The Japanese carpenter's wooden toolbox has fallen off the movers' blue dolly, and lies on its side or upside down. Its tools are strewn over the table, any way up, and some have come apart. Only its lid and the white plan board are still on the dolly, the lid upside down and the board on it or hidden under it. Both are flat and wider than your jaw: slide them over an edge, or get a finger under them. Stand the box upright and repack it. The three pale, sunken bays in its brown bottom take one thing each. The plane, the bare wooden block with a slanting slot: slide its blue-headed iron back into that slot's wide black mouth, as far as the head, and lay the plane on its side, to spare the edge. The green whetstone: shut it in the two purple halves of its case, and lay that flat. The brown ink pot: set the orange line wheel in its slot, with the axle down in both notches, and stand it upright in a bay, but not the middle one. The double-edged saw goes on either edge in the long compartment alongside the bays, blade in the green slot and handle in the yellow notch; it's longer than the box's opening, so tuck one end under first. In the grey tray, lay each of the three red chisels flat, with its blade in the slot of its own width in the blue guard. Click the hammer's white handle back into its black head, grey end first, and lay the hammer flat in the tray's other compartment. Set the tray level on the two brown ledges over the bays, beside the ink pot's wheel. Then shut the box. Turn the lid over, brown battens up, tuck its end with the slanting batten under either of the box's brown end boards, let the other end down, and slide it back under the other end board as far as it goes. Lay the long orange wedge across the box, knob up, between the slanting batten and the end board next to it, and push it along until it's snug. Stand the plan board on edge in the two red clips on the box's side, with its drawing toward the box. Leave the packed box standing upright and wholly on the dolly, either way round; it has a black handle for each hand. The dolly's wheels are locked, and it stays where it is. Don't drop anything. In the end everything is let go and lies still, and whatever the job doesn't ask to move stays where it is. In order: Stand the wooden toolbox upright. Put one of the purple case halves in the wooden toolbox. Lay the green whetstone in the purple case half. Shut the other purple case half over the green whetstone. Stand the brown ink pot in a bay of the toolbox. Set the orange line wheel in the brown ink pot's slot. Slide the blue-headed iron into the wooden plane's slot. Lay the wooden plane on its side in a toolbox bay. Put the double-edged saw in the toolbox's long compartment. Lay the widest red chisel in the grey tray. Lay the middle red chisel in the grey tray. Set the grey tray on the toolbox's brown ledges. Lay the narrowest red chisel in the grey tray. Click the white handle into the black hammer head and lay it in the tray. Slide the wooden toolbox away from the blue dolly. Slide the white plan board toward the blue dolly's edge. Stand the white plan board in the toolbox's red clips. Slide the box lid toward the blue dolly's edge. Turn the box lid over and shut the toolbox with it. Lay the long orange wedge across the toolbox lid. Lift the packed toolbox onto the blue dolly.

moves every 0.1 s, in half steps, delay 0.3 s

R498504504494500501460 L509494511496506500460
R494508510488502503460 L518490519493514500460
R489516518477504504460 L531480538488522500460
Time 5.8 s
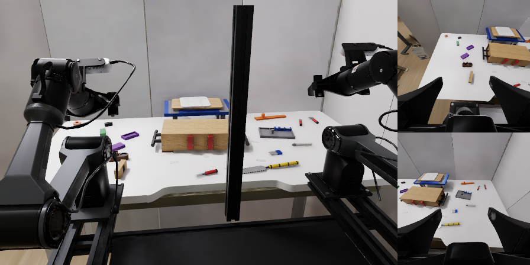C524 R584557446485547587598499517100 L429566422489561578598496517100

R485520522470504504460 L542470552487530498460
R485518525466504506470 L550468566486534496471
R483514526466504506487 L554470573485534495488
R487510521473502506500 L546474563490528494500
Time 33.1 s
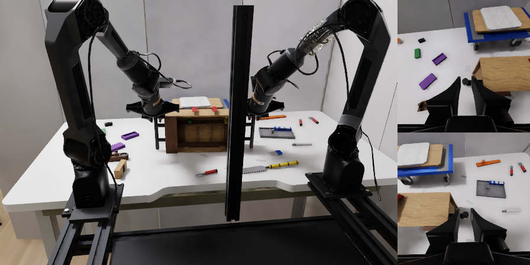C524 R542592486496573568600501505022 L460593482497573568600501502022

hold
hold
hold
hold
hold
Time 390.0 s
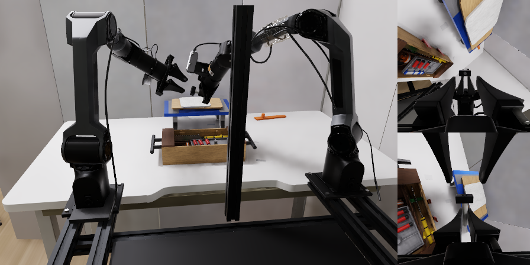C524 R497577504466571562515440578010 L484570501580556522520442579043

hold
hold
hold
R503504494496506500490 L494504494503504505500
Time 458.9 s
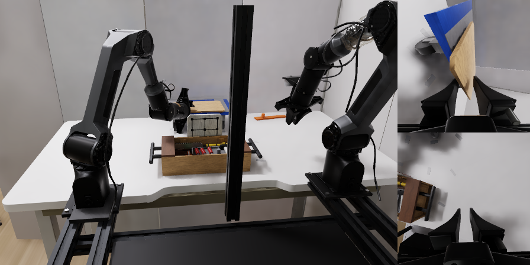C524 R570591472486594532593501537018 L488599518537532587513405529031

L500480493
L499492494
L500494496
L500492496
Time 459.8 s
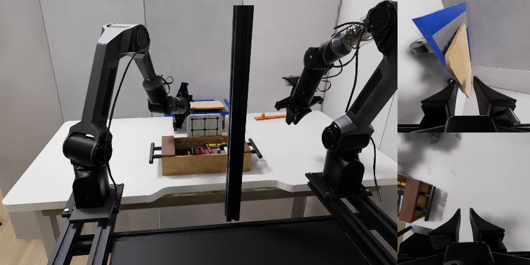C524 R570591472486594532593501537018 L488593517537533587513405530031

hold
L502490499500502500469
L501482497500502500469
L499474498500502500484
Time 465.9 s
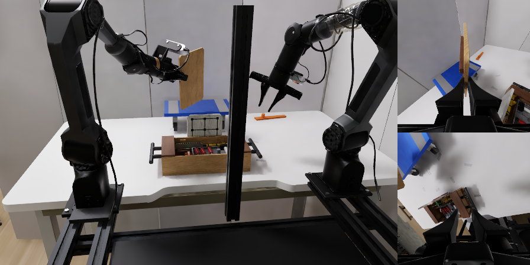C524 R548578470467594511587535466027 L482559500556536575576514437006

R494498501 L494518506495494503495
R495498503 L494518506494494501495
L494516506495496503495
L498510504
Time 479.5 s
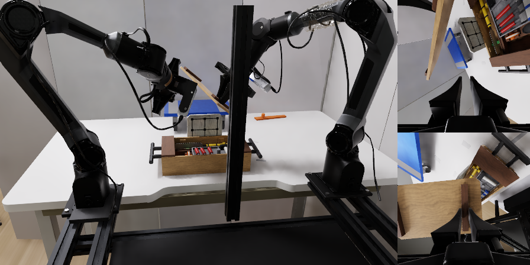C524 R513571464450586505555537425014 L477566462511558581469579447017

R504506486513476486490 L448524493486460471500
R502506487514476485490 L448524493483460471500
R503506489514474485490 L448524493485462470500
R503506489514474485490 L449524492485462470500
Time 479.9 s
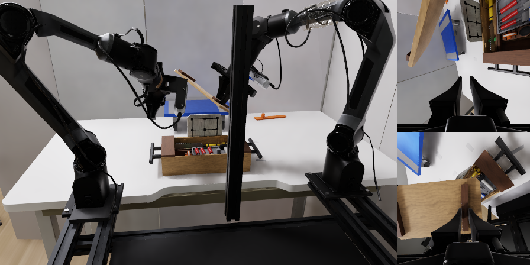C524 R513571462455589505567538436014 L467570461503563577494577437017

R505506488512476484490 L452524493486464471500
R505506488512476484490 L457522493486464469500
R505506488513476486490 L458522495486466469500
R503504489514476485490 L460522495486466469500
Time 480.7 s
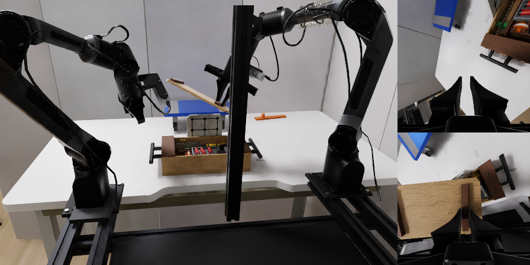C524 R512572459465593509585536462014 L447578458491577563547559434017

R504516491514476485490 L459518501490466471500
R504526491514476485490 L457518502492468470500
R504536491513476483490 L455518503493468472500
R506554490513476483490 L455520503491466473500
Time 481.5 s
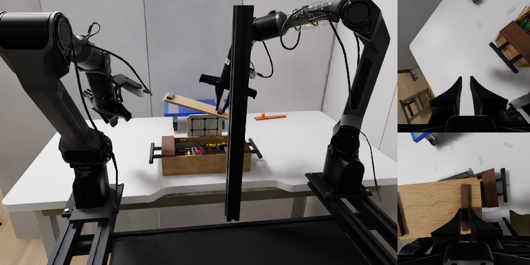C524 R512577456474595515596527491014 L430585455494588546585529456017

R505552501508492493490 L471510505494480485500
R506546503504496495490 L472508504495482487500
R507544505 L472506504496482489500
R509540504502500496490 L477506504497486490500
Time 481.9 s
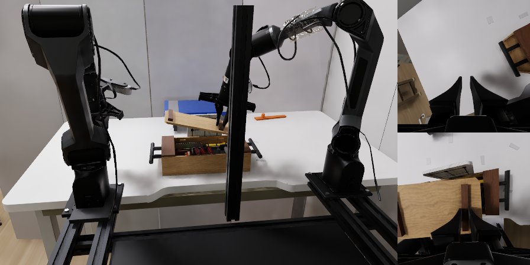C524 R512587455478596518597523501014 L423589454499592539594514470017

R508530502 L484504505496490493500
R508526502 L485504506497492495500
R508524502 L484504505497492495500
R509526504 L482504506499492494500
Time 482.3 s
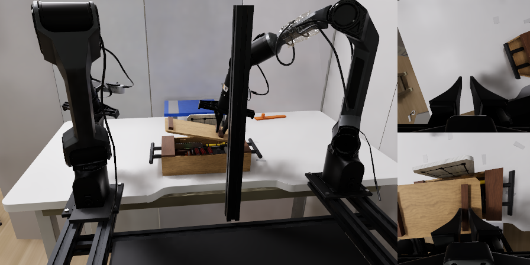C524 R512593456478596519598522504014 L420590453501593537597507479017

R511528503 L484504505499492494500
R511528503501500495490 L484504505499492494500
R510524501 L487504505497492495500
R510518501 L490502506498496497500
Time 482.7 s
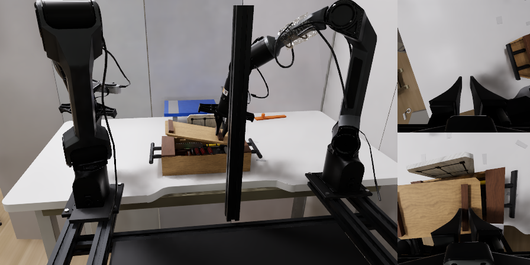C524 R512595456478595520598522504014 L418591453503594535598503483017

R509514499 L492500507
R509512499 L494500506
R511512498 L494500506
R511512498 L494500506
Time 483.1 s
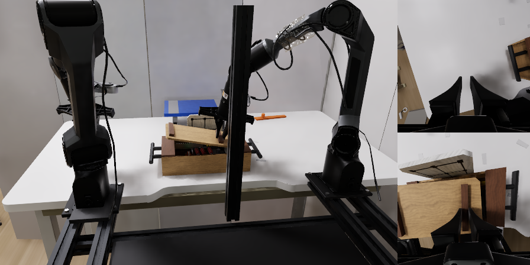C524 R512597457479596520598521504014 L417591453504594534599501486017

R509510499 L494500506
R504506500 L496500505
hold
hold
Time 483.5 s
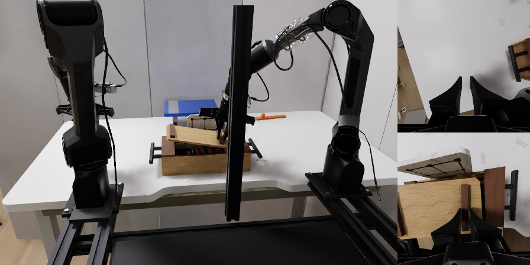C524 R513598456480596520598520504014 L416591453504594534599501486017

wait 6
R501506502
R503510505501502502490
R503514505
R502516503
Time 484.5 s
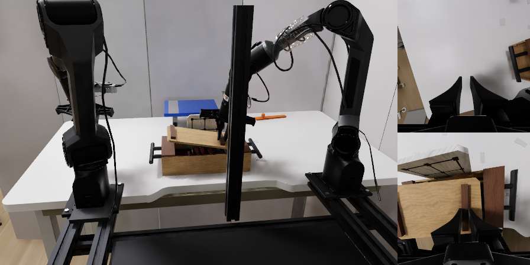C524 R514599456480596520598519504014 L416591454504594534599501486017

R499514503
R499512503
R499508503
R499506503
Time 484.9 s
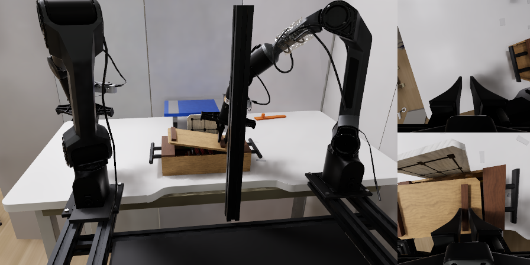C524 R514601457480596521598520503014 L416591454504594534599501486017

R500506504
R501506506
R502506511
R501506513
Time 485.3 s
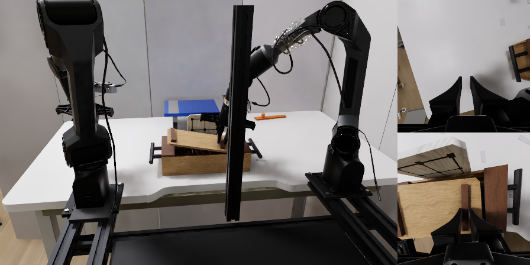C524 R514602457479595521598521504014 L416591454504594534599501486017

R499504514
R498504513
R497502511
R494498510
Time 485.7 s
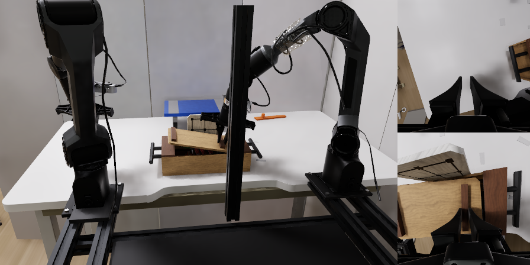C524 R514602459479595522598521503014 L416591454504594534599501486017

R495498507
R495498507
R494498506503500501490
R493500504
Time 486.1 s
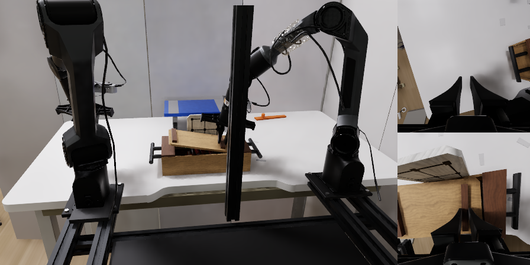C524 R514603459480596521598520503014 L416591454504594534599501486017

R493502504505500501490
R494502501508500502490
R497502499506500503490
R501502497
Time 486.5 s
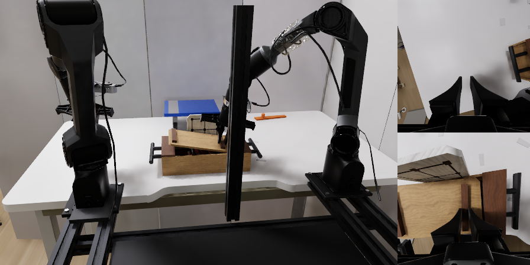C524 R514603459480596522598520503014 L416591454504594534599501486017

R504502495
R508502493
R508502493
R506502494
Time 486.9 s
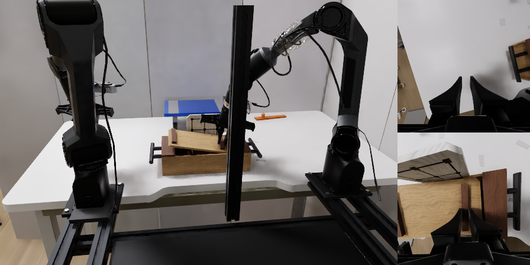C524 R514604459480595525598520503014 L416591454504594534599501486017

R506502494
R506502494
R506502494
R506502494
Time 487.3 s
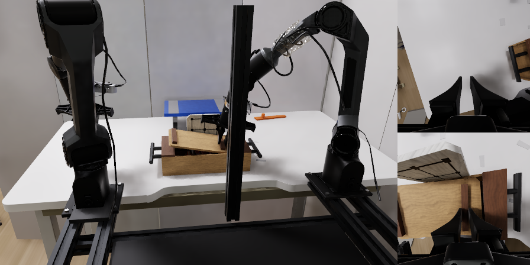C524 R514604459479594525598521504014 L416591454504594534599501486017

R507502496
R507502496
R505502497
hold
hold
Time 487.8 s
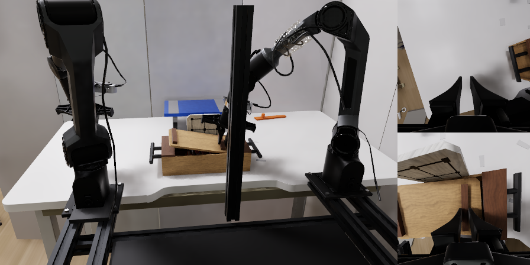C524 R515604459478594525598521504014 L416591454504594534599501486017

hold
R512502500500500496490
R521504504
R525504504500500493490
R525504504500500493490
R520502502501498495490
R520502502501498495490
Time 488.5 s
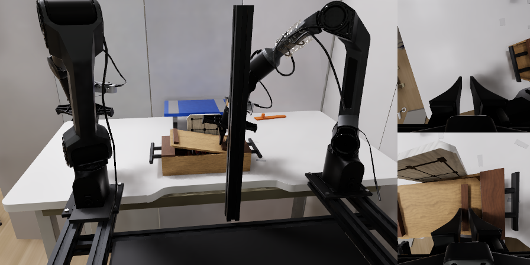C524 R516604459479594525598521504014 L416591454504594534599501486017

R521502504500498493490
R518502503500498493490
R513502502503498489490
R505502501503498485490
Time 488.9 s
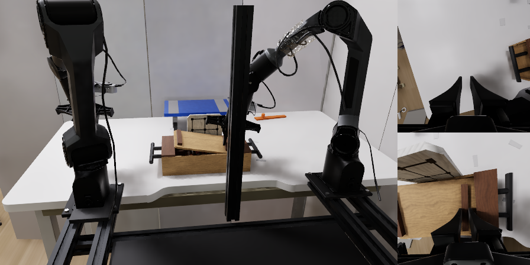C524 R519605459481595525598519503014 L416591454504594534599501486017

R503500501503498482490
R497500502502498480490
R497500502504498479490
R497500502504498479490
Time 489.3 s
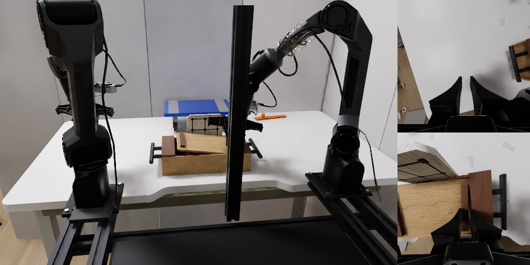C524 R521605459485596526599514503014 L416591454504594534599501486017

R497500502503498485490
R497500502501498490490
hold
hold
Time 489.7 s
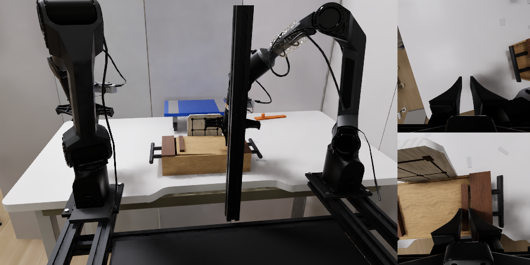C524 R521605459495596527600505503014 L416591454504594534599501486017

hold
hold
hold
hold
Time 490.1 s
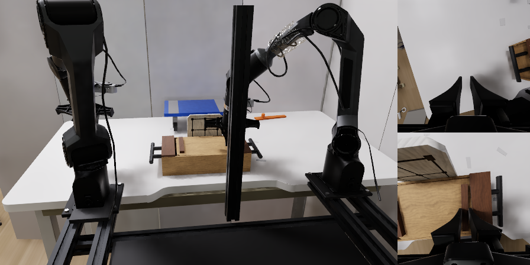C524 R521605459497596527600502503014 L416591454504594534599501486017

hold
hold
hold
hold
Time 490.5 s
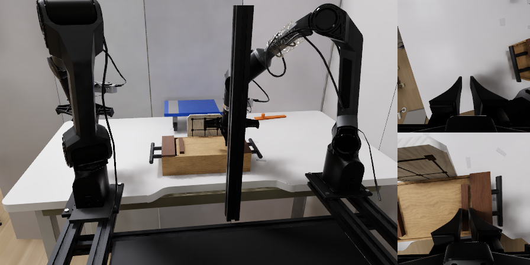C524 R520605459498596527600501503014 L416591454504594534599501486017

R500502500500498500514
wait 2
R503502501500500500491
R503500501500500500490
R503500501500500500495
hold
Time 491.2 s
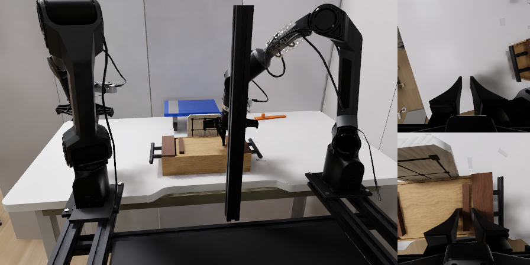C524 R520605459497596527600501504024 L416591454504594534599501486017

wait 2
R496502498
R494502497
R489500497498502501500
R485500497
R482500497
R479500496
R476502495
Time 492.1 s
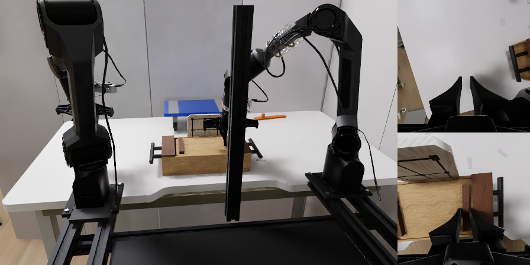C524 R520605460498596528600501504017 L416591454504594534599501486017

R475502496
R476502495
R481502495499502505500
R481502495499502505500
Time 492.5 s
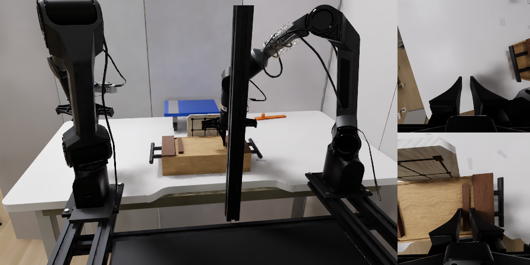C524 R519605460500596528600499504017 L416591454504594534599501486017

R481502495499502505500
R482502497499500505500
R484502496499500505500
R486502496499500505500
R486502496499502505500
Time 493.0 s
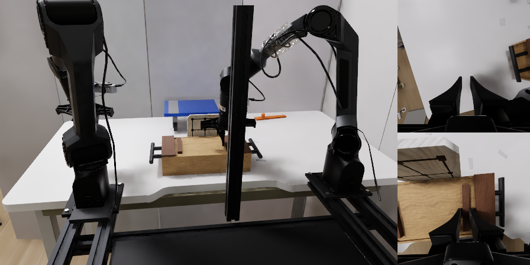C524 R518605460500596528600499504017 L416591454504594534599501486017

R492492498
R496482500
R495472499
R496462498
R496452500
R498446501
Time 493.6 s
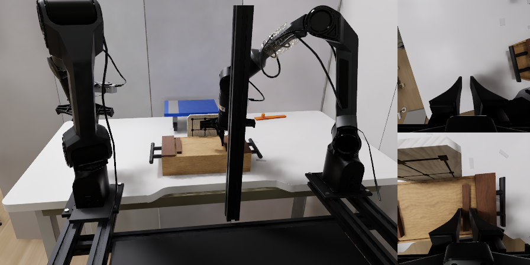C524 R518605459500596527600499504017 L416591454504594534599501486017

R501446502
R504446500
R504460500
R504472500
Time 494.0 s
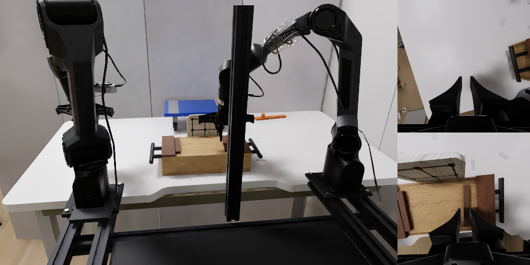C524 R516600459498596527600501504017 L416591454504594534599500486017

R504480500
R503482501
R503482501
R503486501
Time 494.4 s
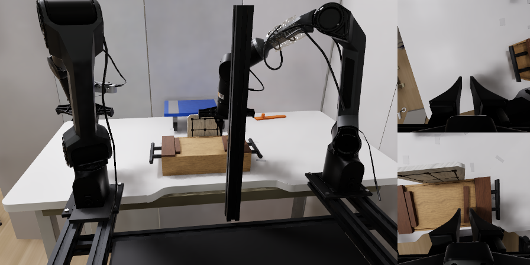C524 R516596459498596527600501504017 L416591454504594534599500486017

R503492501
hold
hold
hold
